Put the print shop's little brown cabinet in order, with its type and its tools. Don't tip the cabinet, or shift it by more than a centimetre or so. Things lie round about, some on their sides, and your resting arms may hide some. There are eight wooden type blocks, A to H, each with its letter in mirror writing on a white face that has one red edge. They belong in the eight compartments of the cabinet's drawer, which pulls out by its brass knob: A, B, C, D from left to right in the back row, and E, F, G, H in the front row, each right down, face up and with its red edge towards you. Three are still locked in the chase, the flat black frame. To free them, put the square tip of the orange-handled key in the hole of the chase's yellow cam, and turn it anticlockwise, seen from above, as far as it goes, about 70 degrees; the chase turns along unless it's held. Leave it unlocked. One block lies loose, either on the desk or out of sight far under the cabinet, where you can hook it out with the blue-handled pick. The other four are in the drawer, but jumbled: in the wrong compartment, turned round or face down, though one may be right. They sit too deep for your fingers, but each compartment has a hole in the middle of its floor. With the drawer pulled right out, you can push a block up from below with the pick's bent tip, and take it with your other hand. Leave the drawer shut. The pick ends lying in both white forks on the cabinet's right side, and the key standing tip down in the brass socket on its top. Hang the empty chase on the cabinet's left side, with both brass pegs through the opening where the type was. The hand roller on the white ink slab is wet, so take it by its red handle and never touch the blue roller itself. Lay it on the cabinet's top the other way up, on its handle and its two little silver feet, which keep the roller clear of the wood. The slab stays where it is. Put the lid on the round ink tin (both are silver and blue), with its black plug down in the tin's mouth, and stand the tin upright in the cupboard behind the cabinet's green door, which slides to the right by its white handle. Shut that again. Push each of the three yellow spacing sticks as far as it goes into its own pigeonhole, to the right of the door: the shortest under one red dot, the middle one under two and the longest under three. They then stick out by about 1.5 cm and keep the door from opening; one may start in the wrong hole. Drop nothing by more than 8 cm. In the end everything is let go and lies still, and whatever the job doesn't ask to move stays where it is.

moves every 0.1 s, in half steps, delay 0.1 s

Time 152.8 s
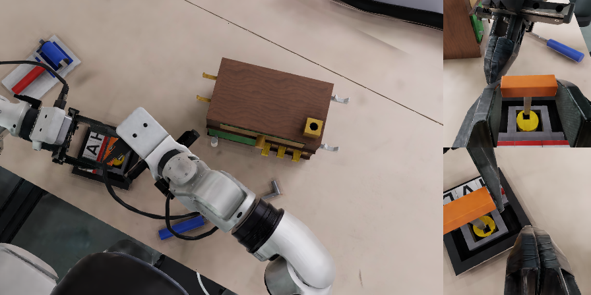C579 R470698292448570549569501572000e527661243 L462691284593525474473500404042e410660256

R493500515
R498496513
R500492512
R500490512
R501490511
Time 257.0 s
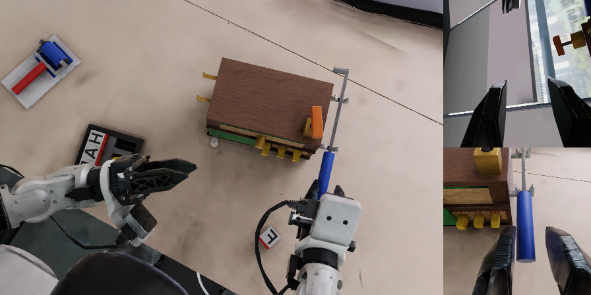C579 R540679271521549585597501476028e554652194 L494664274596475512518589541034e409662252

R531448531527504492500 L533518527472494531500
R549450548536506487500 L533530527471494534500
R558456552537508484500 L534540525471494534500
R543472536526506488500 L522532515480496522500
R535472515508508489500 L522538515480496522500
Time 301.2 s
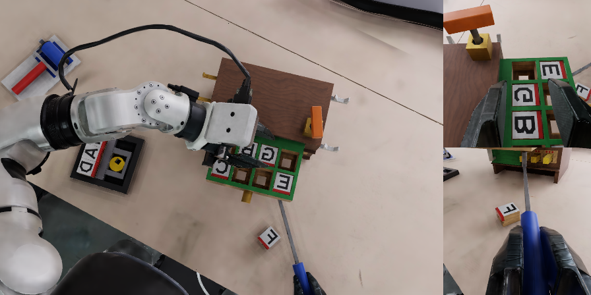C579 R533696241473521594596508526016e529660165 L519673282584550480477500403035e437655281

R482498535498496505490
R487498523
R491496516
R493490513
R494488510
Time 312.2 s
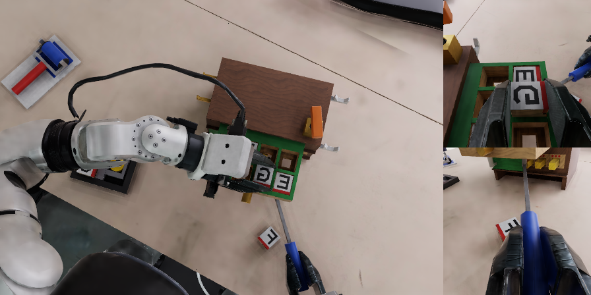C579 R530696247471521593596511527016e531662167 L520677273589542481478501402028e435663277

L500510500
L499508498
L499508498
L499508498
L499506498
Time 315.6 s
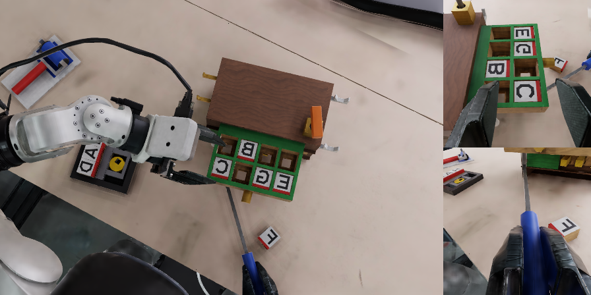C579 R514694243471522593596509528016e523660162 L501673277585550481477501403048e420652273

R496488497
R496486497
R496482500
R496486500
R496484500
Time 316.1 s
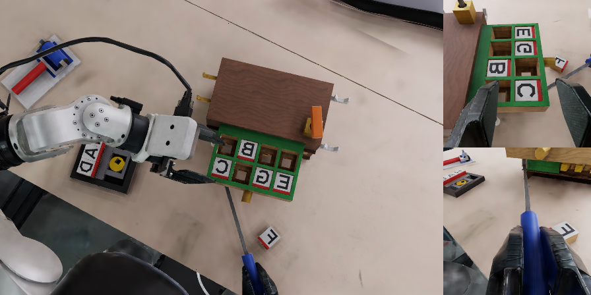C579 R514692243470522593595509528016e524658161 L501673278585550481478501402048e420652273

R497484499
R497484499
R497490499
R497496499
R497498499
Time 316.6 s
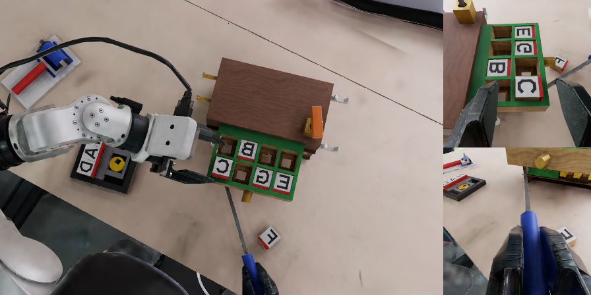C579 R514690243470522593596509528016e524656161 L501673278585550481478500402048e420652273

hold
R497498499
hold
hold
hold
hold
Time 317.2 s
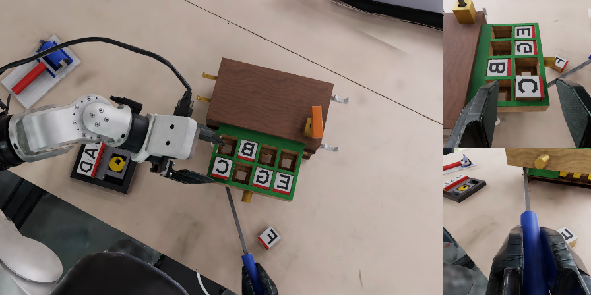C579 R513689243471522593596510528016e524656161 L501673278585550481478500402048e420652273

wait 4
L505510497
L510516492
L511522492
L507518496
L507516496
L510514497
L510516497
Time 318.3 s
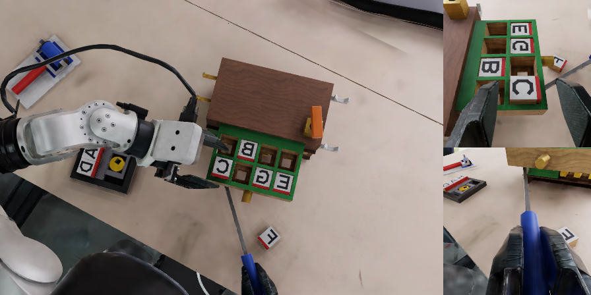C579 R513689243471522593596510528016e524656161 L503676276584550480477499403048e421655273

L510516497
L511514499
L508510498
L504504500
hold
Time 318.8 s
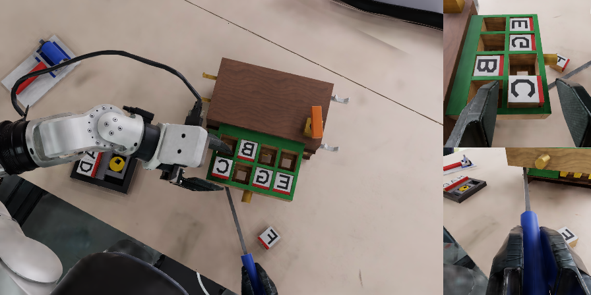C579 R513689243471522593596510528016e524656161 L504679276584550480478498403048e422657273

hold
hold
hold
hold
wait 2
L502500499500502500460
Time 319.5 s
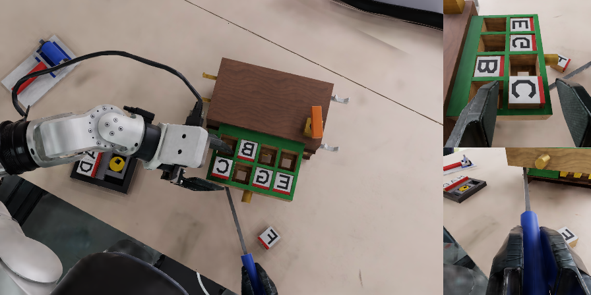C579 R513689243471522593596510528016e524656161 L504679276584550480477499403048e422657273

L501500497500502500460
L499500498500502500465
L499500498500500500474
L499500498500500500474
L500500500500500500474
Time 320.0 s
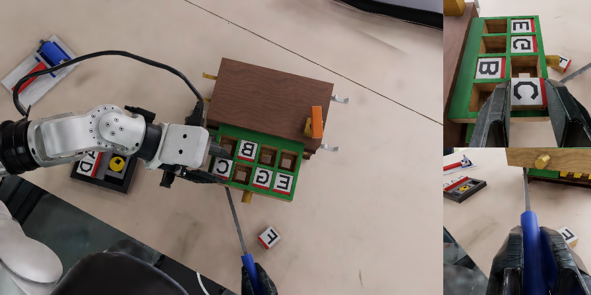C579 R513689243471522593596510528016e524656161 L504678276584550480477500403028e422656273

L499490498
L499482498
L498474501
L500470500
L499462503
L497456504
R500508500 L504448523502498499490
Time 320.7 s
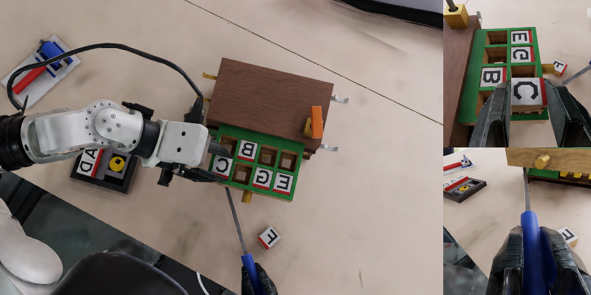C579 R513689243471522593596510528016e524656161 L504673276584550480476501403028e423654275

R500516500 L511444537504500500490
R500522500 L537470534
R501522497 L555502518496498502490
R499518498 L562526505493498504490
R499514498 L538524511496494505490
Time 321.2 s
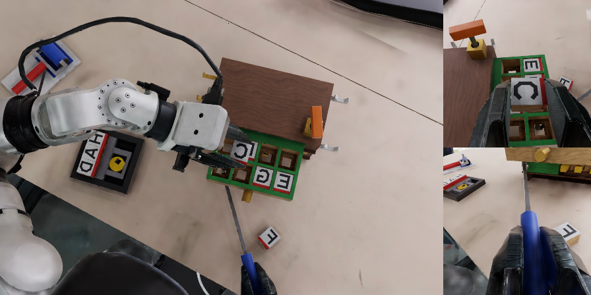C579 R513692243471522593596512527016e523658161 L513666279585548478474501403028e431653280

R500512500 L526526511497496504490
R500510500 L521528509
R500510500 L525526504
R500508500 L522518506
R500508500 L517516507
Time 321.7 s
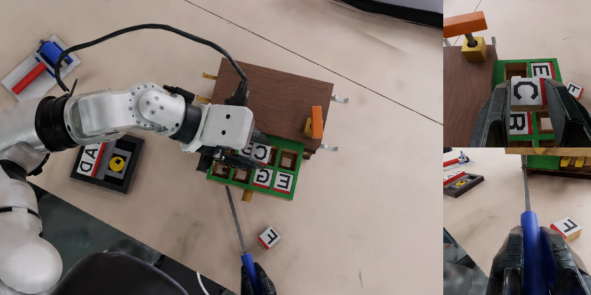C579 R513694243471522593596512527016e523659162 L518671280584550478475499403028e437656281

R500506500 L515512506
R500506500 L516510505
R499506498 L515510503
R497504499 L511506503
L507500505
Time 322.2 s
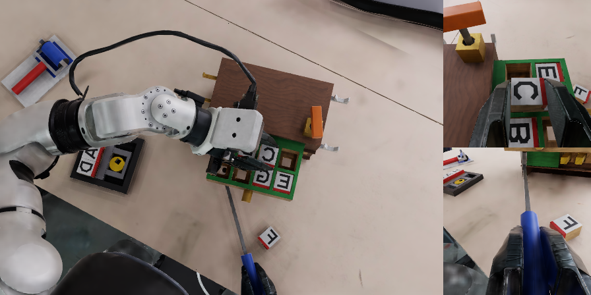C579 R513695243471522593596512527016e522660162 L520675280584550478476499403028e439658281

L505496504
R499502498499500498490 L504496503
R497502495497502499490 L504496503
R499502494 L504494503
L504496503
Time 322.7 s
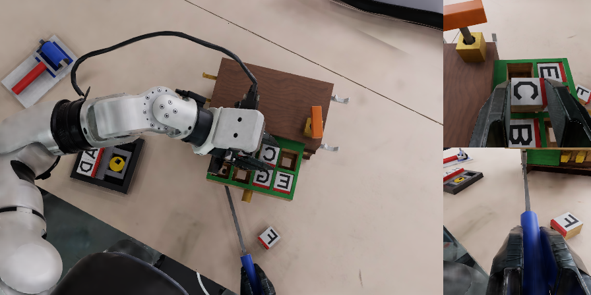C579 R513695242472523593596511526016e522660162 L521675280584550479476499403028e439658281

hold
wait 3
L499500503499498498490
L499500503497498495490
L498502505496498493490
L498502508496498493490
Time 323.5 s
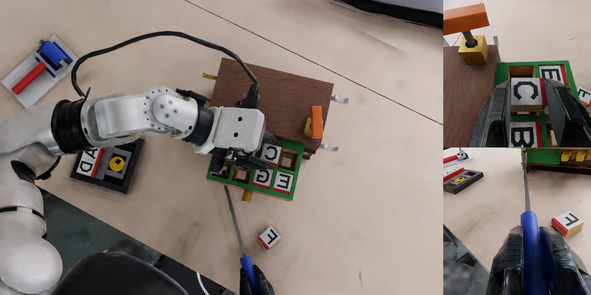C579 R513695242472523593596512526016e522659161 L521675281585548480477500403028e439658280

L498500505497498495490
hold
hold
L498502501
hold
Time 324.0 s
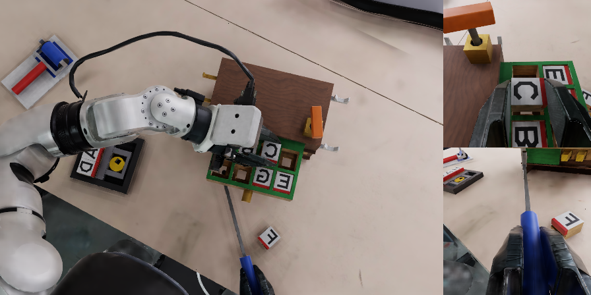C579 R513695242472523593596512526016e522659161 L521675281587546480478499402028e438659280

hold
L498504501
L498506501
L500508500
L500508500
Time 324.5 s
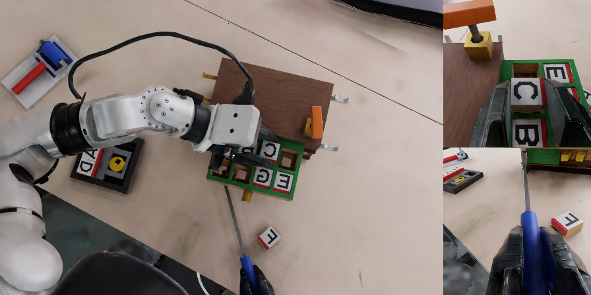C579 R513695242472523593596512526016e522659161 L521676282587546480478499402028e438660279

L499510498
L499512498
L499514498
L499518498
L498516496
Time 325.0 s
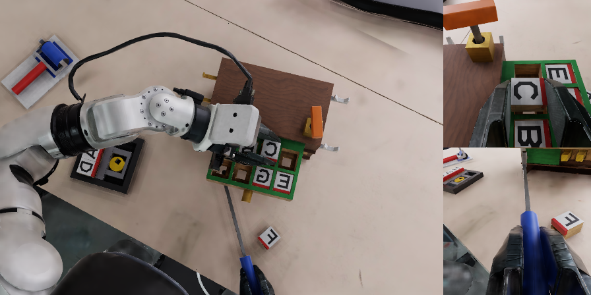C579 R513695242472523593596512526016e522659161 L521676282588544480478500402028e438660279

L500500500500500500490
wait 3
L500500500
L500496500
L498498496499500503490
L497498495498500508490
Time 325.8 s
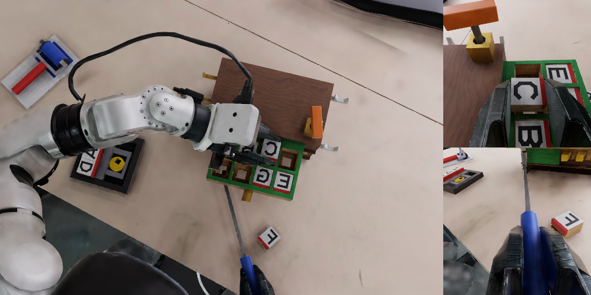C579 R513695242472523593596511526016e522659161 L521676282587544480478500402028e438660279

L497498495498500505490
L497500495
hold
hold
hold
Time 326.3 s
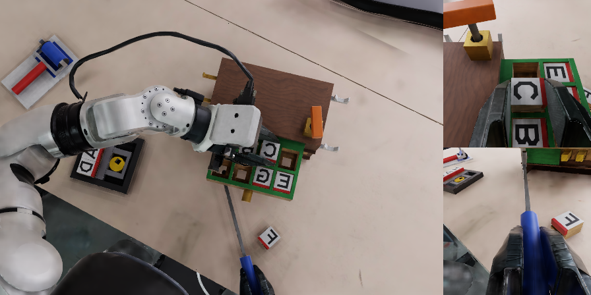C579 R513695242472523593596511526016e522659161 L521676282586547480478499402028e438660279

L500500500
L500504500
L500506500
L500508500
L500512500
L500512500
L500512500
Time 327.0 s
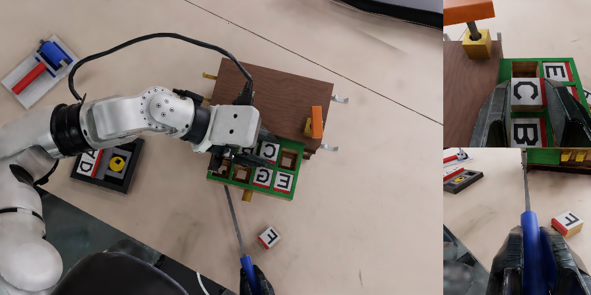C579 R513695242472523593596511526016e522659161 L521676282587546480478498402028e438660279

L501512502
L501514502
L500512500
L500508500
L500506500
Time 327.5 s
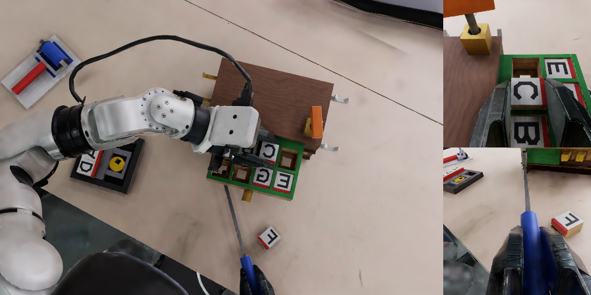C579 R513695242472523593596511526016e522659161 L521678282587545480478498402028e438661279

L500506500
L500506500
L500504500
hold
hold
